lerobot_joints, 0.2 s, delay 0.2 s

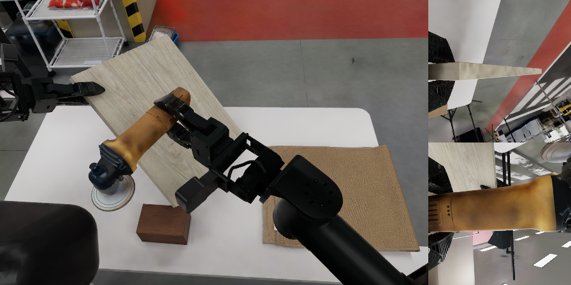R joints -12 -55 24 -132 32 -6 13, 454 -29 399, 59 81 0, 3 -3 100, 47. L joints -45 45 -21 -82 122 59 25, 599 176 302, 56 -68 -47, -13 -63 76, 17. Camera 17 -207 886, 59 10 -80, 7 -100 -7
{"right_j1.pos": -12.1, "right_j2.pos": -54.6, "right_j3.pos": 23.6, "right_j4.pos": -132.0, "right_j5.pos": 31.7, "right_j6.pos": -5.6, "right_j7.pos": 12.8, "right_grip.pos": 51, "left_j1.pos": -44.9, "left_j2.pos": 45.4, "left_j3.pos": -20.6, "left_j4.pos": -82.0, "left_j5.pos": 121.6, "left_j6.pos": 59.5, "left_j7.pos": 25.3, "left_grip.pos": 19}

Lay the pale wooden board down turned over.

{"right_j1.pos": -14.0, "right_j2.pos": -54.8, "right_j3.pos": 25.5, "right_j4.pos": -125.9, "right_j5.pos": 29.7, "right_j6.pos": -15.7, "right_j7.pos": 9.3, "right_grip.pos": 7, "left_j1.pos": -22.4, "left_j2.pos": 49.1, "left_j3.pos": -9.3, "left_j4.pos": -102.9, "left_j5.pos": 129.5, "left_j6.pos": 42.0, "left_j7.pos": 34.5, "left_grip.pos": 0}
